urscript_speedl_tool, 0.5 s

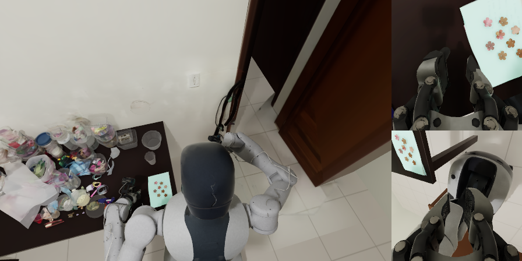R 90 1136 483, -44 89 -9, 87 45 19, 20. L -380 1233 323, 11 77 63, 99 -4 -13, 21. Camera 1349, -1 85 53, 100 1 0

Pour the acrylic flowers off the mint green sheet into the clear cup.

speedl(in_tool([-0.006, -0.049, 0.021, -0.13, -0.29, 0.11]), a=5) # right
rq_move(213) # right
speedl(in_tool([-0.012, 0.014, 0.017, 0.03, -0.10, -0.07]), a=5) # left
rq_move(212) # left
